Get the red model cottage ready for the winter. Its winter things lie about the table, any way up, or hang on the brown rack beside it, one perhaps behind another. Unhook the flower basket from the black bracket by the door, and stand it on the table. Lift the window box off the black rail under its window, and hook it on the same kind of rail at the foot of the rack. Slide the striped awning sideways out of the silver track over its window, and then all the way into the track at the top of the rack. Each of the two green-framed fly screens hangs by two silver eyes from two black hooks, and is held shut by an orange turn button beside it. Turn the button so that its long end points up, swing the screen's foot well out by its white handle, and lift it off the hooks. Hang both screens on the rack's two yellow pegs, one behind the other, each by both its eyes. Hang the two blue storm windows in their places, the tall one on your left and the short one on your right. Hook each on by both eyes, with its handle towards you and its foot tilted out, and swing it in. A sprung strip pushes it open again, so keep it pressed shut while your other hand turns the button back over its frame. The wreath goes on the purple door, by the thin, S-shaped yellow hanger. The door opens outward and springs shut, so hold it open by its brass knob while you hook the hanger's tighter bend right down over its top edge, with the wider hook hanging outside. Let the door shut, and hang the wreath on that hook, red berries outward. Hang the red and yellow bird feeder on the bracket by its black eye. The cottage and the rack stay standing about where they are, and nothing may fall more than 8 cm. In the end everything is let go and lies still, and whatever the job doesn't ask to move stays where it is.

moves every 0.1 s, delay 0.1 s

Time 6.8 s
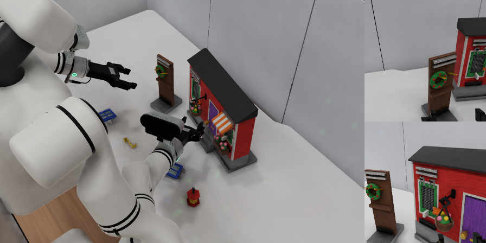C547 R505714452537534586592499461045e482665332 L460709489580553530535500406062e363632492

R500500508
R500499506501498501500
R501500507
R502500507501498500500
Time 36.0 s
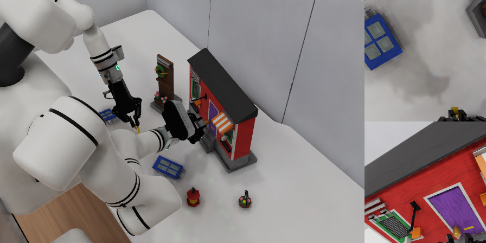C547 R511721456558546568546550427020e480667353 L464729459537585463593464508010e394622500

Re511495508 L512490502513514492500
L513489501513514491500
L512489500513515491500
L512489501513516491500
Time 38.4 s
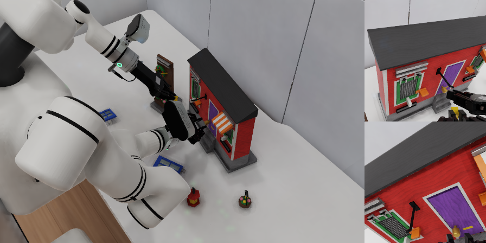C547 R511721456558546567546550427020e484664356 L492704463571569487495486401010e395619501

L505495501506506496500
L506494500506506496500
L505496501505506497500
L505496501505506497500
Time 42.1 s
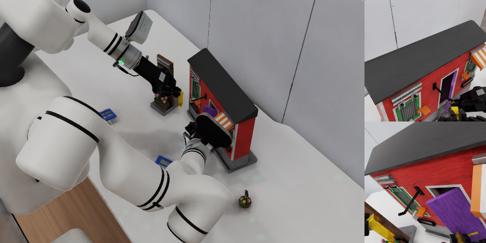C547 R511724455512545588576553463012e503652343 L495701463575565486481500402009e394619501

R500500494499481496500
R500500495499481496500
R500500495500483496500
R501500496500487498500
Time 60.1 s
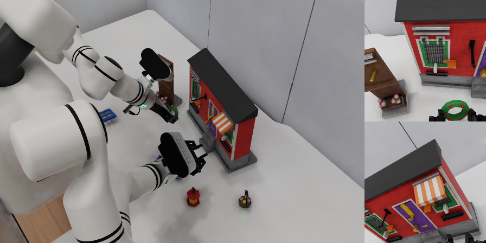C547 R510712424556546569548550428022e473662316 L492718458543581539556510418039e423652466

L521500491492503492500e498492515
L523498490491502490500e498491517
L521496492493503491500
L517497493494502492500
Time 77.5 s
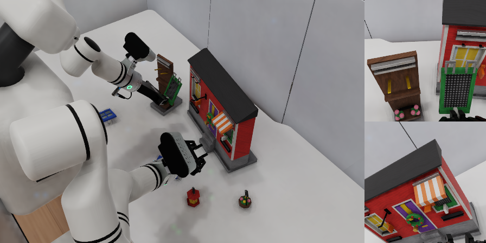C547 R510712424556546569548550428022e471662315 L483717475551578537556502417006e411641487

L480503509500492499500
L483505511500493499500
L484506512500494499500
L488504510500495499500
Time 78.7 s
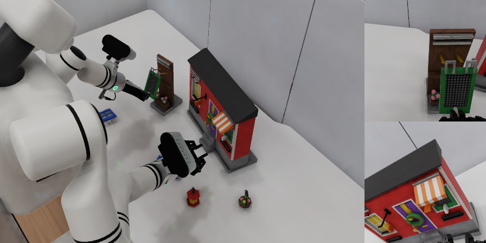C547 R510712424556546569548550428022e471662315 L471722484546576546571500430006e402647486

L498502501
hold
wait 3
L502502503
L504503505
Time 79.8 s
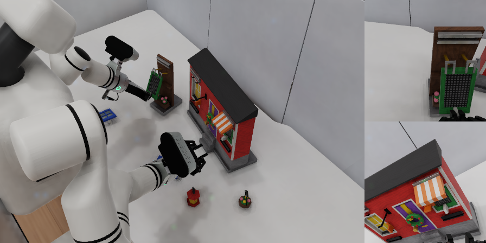C547 R510712424556546569548550428022e471662315 L472724487546576546572500430006e402646487

L503500500
L502500500
L500500502
L499500503
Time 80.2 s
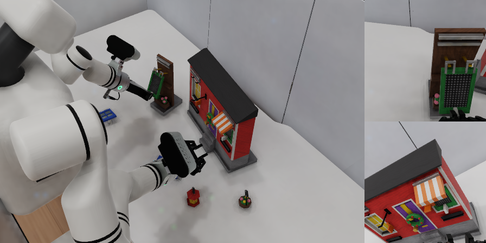C547 R510712424556546569548550428022e471662315 L473724487546576546571499430006e402646487

L499501503
hold
L504502504
L507503506
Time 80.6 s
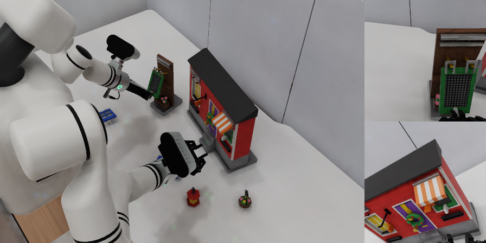C547 R510712424556546569548550428022e471662315 L473725488546576546571499430006e402646487

L507502505
L505502504501500499500
L505503504
L505504503502500499500
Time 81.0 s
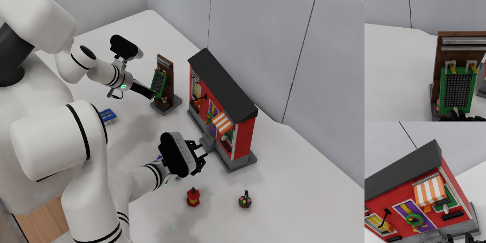C547 R510712424556546569548550428022e471662315 L475726490546575547572500430006e402646487

L504502502
L504502501503500497500
L504503503505500495500
L501504501503501497500
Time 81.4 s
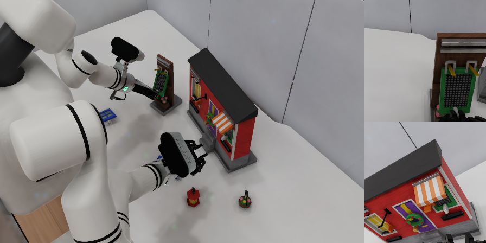C547 R510712424556546569548550428022e471662315 L477727491549572550572500430006e403647485

hold
hold
hold
hold
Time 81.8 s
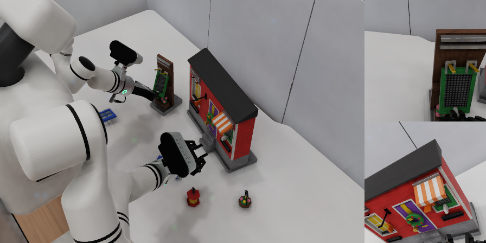C547 R510712424556546569548550428022e471662315 L477728491550570551571500430006e402649484

L500500501500500500515
L500500500500500500515
L500500500500500500510
hold
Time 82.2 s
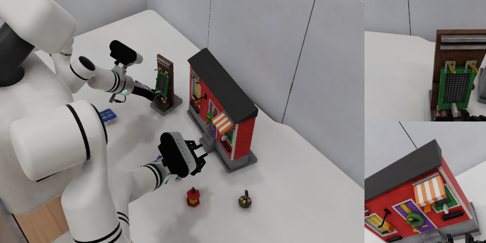C547 R510712424556546569548550428022e471662315 L477728492550570551571500430019e402649484

hold
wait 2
L496495496
L493490493
L499486485498502501540
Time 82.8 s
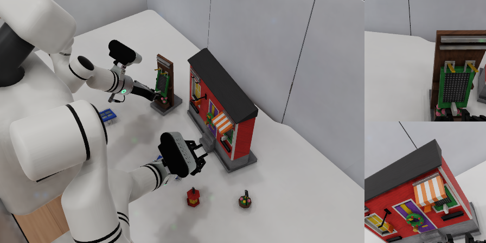C547 R510712424556546569548550428022e471662315 L476726490550570551571500430020e402648485

L506484480496505502540
L515482475494507502530
L518482475494508502510
L519483474494508502500
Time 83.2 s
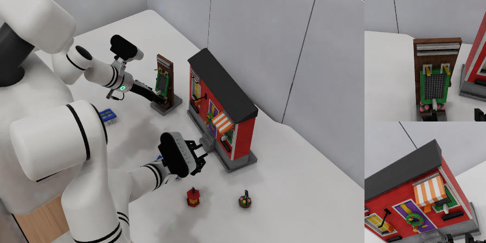C547 R510712424556546569548550428022e471662315 L479720482551575542566497425060e405645486

L519484473496508503500
L520483471497507504500
L520483470497507504500
L513489481498504502500
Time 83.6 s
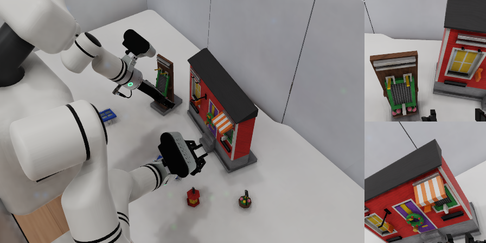C547 R510712424556546569548550428022e471662315 L486714471551580533558496418061e413641486

L513490483499503502500
L516488477499504504500
L522483470498506503500
L513489481499503502500
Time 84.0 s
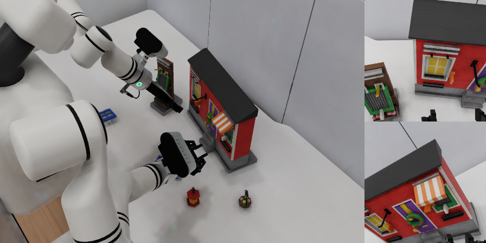C547 R510712424556546569548550428022e471662315 L492709463549582528553497415061e422637483

L513490483500502502500
L517489478500503504500
L523485471499504503500
L514490482
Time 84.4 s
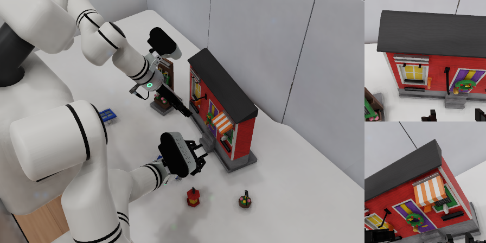C547 R510712424556546569548550428022e471662315 L499705455547585525550499413061e430634477

L515491483500502501500
L520489480500502502500
L525485472500503502500e524481476
L515491482e515485485
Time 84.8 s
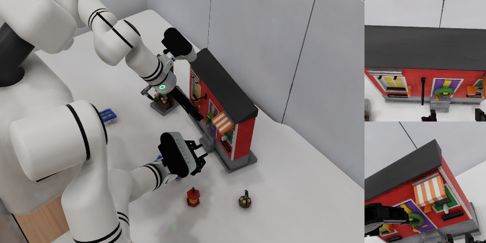C547 R510712424556546569548550428022e471662315 L506701447545586524548500412061e438630471

L515492484500503500500
L516493485
L518491482
L514493485
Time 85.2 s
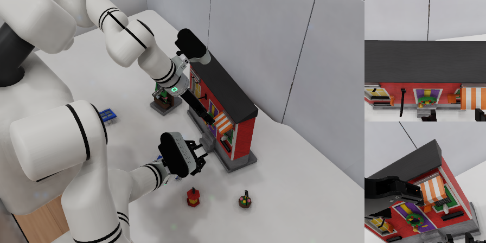C547 R510712424556546569548550428022e471662315 L513698441545586524546501411061e443626464

L511495488499502500500
L506497492e505491495
L505498494e505490495
L506497495
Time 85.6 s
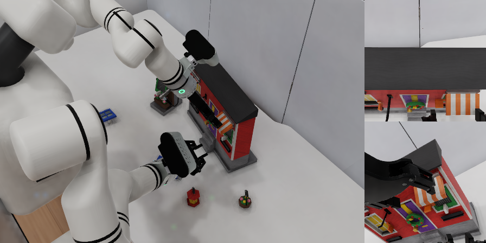C547 R510712424556546569548550428022e471662315 L516696438545586522544500410061e446623460

L506497494
L505498493
L506497493
L506497493
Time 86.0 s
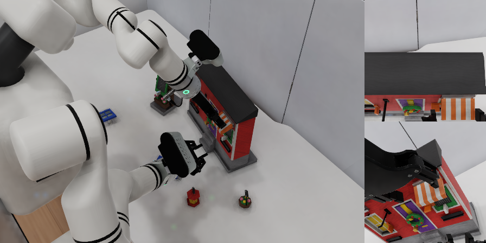C547 R510712424556546569548550428022e471662315 L519695436545586523544500410061e447621458

L504498494
L501499496
L500500497e501495500
L500500498
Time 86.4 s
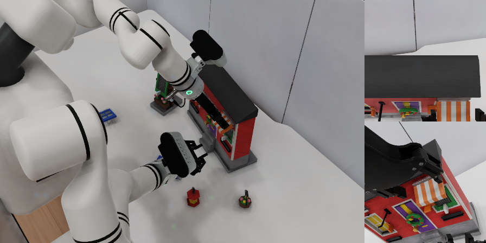C547 R510712424556546569548550428022e471662315 L520695435545586522544500410061e448620457

hold
hold
hold
hold
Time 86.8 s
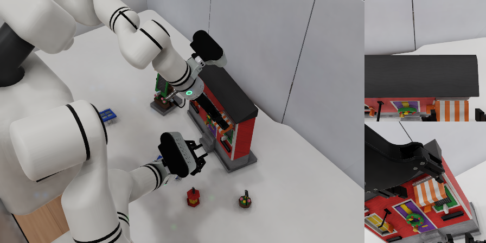C547 R510712424556546569548550428022e471662315 L520695435546586522544500410061e448620456

hold
L502504501
L505509502
L505511502500501500500
L504511502
L505510503
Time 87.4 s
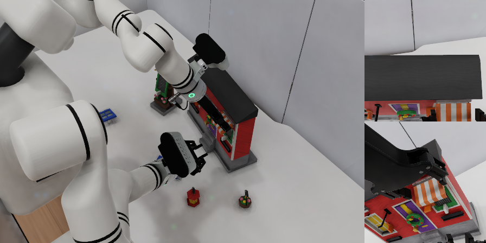C547 R510712424556546569548550428022e471662315 L522698436546586522543500410061e448621456

L505510502
L503506501500500499495
L500503500500500500495e501496499
L500501499500500500495e502494499
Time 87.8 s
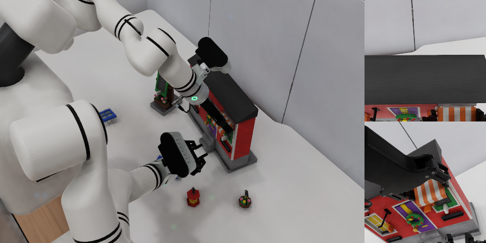C547 R510712424556546569548550428022e471662315 L523700436546586522544500410059e448622455

L501499500500500500495
L500500500500500500495
L500500500500500500495
L500500500500500500495
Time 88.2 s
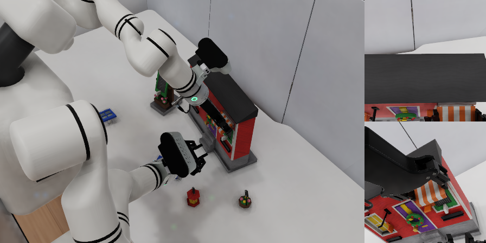C547 R510712424556546569548550428022e471662315 L523701436546586522543500410054e448621455

L500500500500500500495
L500500500500500500509
L496500508500500501500
L493499515499500503500
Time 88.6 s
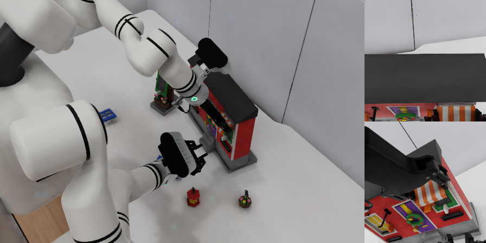C547 R510712424556546569548550428022e471662315 L523700436546586522543500410054e448621456

L489500522498500504500
L489499522498499504500
L493500515499499503500
L495500510498500502500
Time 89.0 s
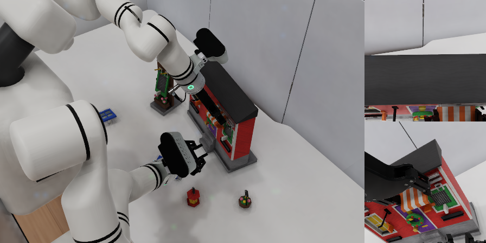C547 R510712424556546569548550428022e471662315 L519700444541589520543500410054e445620463

L494500511498500502500
L494500512499499503500
L495499509
L497499505
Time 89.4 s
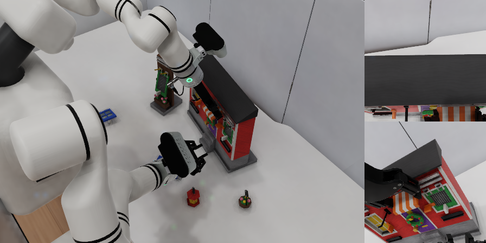C547 R510712424556546569548550428022e471662315 L517700448539590519543500410054e444619466

L497500504
L497500505
L496501507
L496501508
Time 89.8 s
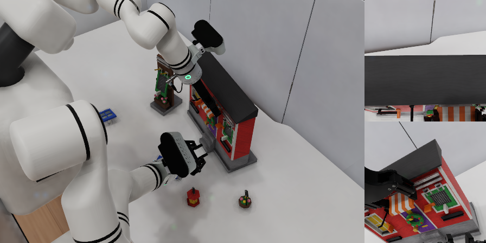C547 R510712424556546569548550428022e471662315 L517700450539590519544500410054e443619468

L496501506e498495507
L498500503e499495504
hold
L501499498
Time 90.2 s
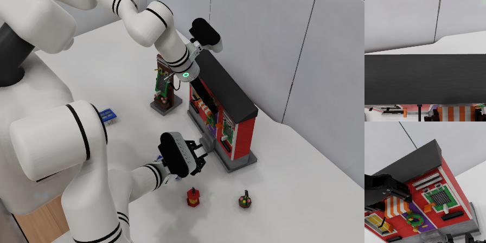C547 R510712424556546569548550428022e471662315 L515700452538590519544500410054e443618470

hold
hold
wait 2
L495499498
L490499497
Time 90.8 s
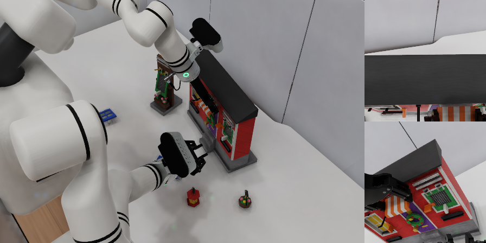C547 R510712424556546569548550428022e471662315 L515700452538590519543500410054e442618470

L486505497499499501500
L484510498499498501500
L480519497498496503500
L477526496497495504500
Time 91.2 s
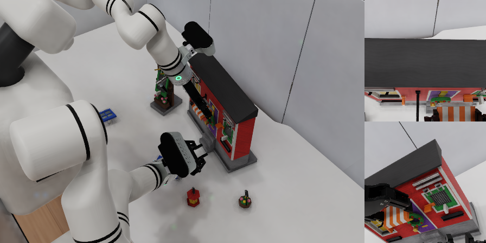C547 R510712424556546569548550428022e471662315 L510702449537591517546498411054e441620472

L477526496497496504500
L476526502497495505500
L475526507496493507500
L473527509496492508500
